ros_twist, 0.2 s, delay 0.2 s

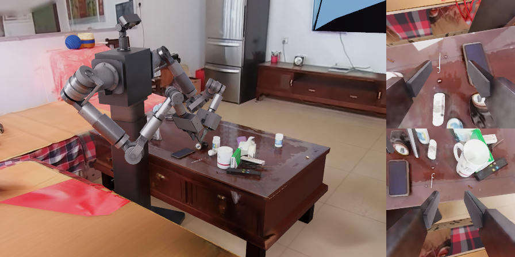R 400 -12 173, 29 37 -88, 89 -44 10, 35. L 360 131 122, -30 -49 -82, -85 52 0, 49. Camera 991 -1675 873, -32 88 -34, 94 34 0

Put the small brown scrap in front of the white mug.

right_twist: {linear: {x: 0.132, y: 0.007, z: -0.119}, angular: {x: -0.34, y: 0.10, z: 0.68}}
right_gripper: {position: 0.035}
left_twist: {linear: {x: 0.000, y: 0.000, z: 0.000}, angular: {x: 0.00, y: 0.00, z: 0.00}}
left_gripper: {position: 0.050}
